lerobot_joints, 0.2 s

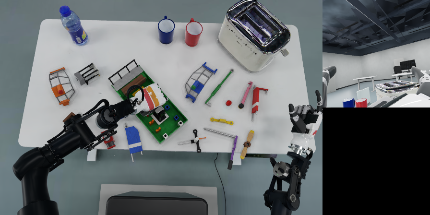R joints 1 -13 102 78 -39 -4 12, 463 -467 256, 78 35 52, 48 -86 -15, 105, tips -6 68 201, -8 195 210, -16 119 145, -37 123 145, -55 128 144. L joints -62 19 -20 -75 124 -17 -5, 462 20 114, 6 -7 -100, 62 -78 9, 33, tips -16 118 185, -11 178 186, 1 134 131, 21 141 129, 39 150 128. Camera 182 -12 1023, 29 1 -96, 4 -100 0
{"right_j1.pos": 0.9, "right_j2.pos": -13.4, "right_j3.pos": 101.8, "right_j4.pos": 78.4, "right_j5.pos": -38.8, "right_j6.pos": -3.9, "right_j7.pos": 11.9, "right_grip.pos": 100, "right_thumb_x.pos": -5.7, "right_thumb_y.pos": 67.6, "right_thumb_z.pos": 200.7, "right_index_x.pos": -7.8, "right_index_y.pos": 195.1, "right_index_z.pos": 210.2, "right_middle_x.pos": -16.1, "right_middle_y.pos": 119.1, "right_middle_z.pos": 144.9, "right_ring_x.pos": -36.5, "right_ring_y.pos": 123.4, "right_ring_z.pos": 144.8, "right_little_x.pos": -55.0, "right_little_y.pos": 128.1, "right_little_z.pos": 144.2, "left_j1.pos": -62.0, "left_j2.pos": 18.8, "left_j3.pos": -19.6, "left_j4.pos": -75.0, "left_j5.pos": 123.8, "left_j6.pos": -17.1, "left_j7.pos": -5.3, "left_grip.pos": 35, "left_thumb_x.pos": -16.2, "left_thumb_y.pos": 117.5, "left_thumb_z.pos": 184.9, "left_index_x.pos": -11.4, "left_index_y.pos": 178.4, "left_index_z.pos": 185.7, "left_middle_x.pos": 1.1, "left_middle_y.pos": 134.2, "left_middle_z.pos": 130.9, "left_ring_x.pos": 20.6, "left_ring_y.pos": 141.0, "left_ring_z.pos": 129.4, "left_little_x.pos": 38.6, "left_little_y.pos": 150.0, "left_little_z.pos": 128.4}

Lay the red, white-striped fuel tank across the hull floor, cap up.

{"right_j1.pos": 0.9, "right_j2.pos": -13.4, "right_j3.pos": 101.8, "right_j4.pos": 78.4, "right_j5.pos": -38.8, "right_j6.pos": -3.9, "right_j7.pos": 11.9, "right_grip.pos": 99, "right_thumb_x.pos": -5.7, "right_thumb_y.pos": 67.6, "right_thumb_z.pos": 200.7, "right_index_x.pos": -7.8, "right_index_y.pos": 195.1, "right_index_z.pos": 210.2, "right_middle_x.pos": -16.1, "right_middle_y.pos": 119.1, "right_middle_z.pos": 144.8, "right_ring_x.pos": -36.5, "right_ring_y.pos": 123.4, "right_ring_z.pos": 144.8, "right_little_x.pos": -55.0, "right_little_y.pos": 128.1, "right_little_z.pos": 144.2, "left_j1.pos": -62.7, "left_j2.pos": 23.9, "left_j3.pos": -21.5, "left_j4.pos": -82.6, "left_j5.pos": 122.5, "left_j6.pos": -20.4, "left_j7.pos": -2.7, "left_grip.pos": 41, "left_thumb_x.pos": -16.2, "left_thumb_y.pos": 118.3, "left_thumb_z.pos": 184.8, "left_index_x.pos": -11.3, "left_index_y.pos": 177.6, "left_index_z.pos": 185.5, "left_middle_x.pos": 1.1, "left_middle_y.pos": 134.2, "left_middle_z.pos": 130.9, "left_ring_x.pos": 20.6, "left_ring_y.pos": 141.0, "left_ring_z.pos": 129.4, "left_little_x.pos": 38.6, "left_little_y.pos": 150.0, "left_little_z.pos": 128.4}
